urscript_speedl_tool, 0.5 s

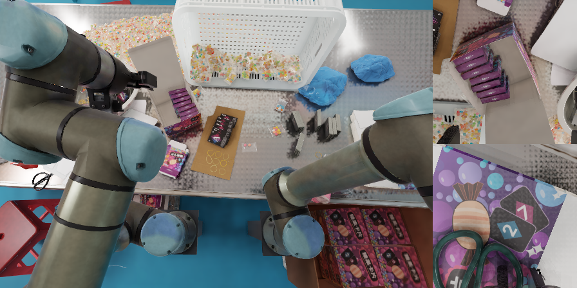R 721 786 208, 0 100 0, -95 0 -32, 19. L -226 435 342, 0 89 46, -100 0 0, 88. Camera 852, -1 93 37, 100 2 0

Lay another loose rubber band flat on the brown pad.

speedl(in_tool([0.000, 0.002, -0.096, 0.00, 0.00, 0.00]), a=5) # right
rq_move(197) # right
speedl(in_tool([0.000, 0.000, 0.000, 0.00, 0.00, 0.00]), a=5) # left
rq_move(0) # left
